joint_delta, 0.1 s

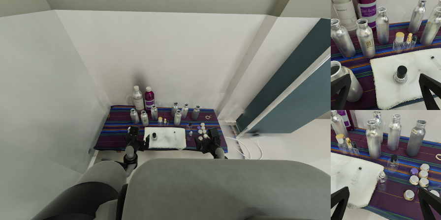R joints 53 43 4 -145 16 17 1, 378 -161 194, 86 26 -43, 28 -96 0, 89. L joints 55 39 11 -145 18 16 -2, 383 200 196, 89 -18 -42, -21 -98 0, 89. Torso joints 280. Base. Camera 63 65 763, 68 -1 -73, 1 -100 2

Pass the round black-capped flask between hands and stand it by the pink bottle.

L497500492513492481496488
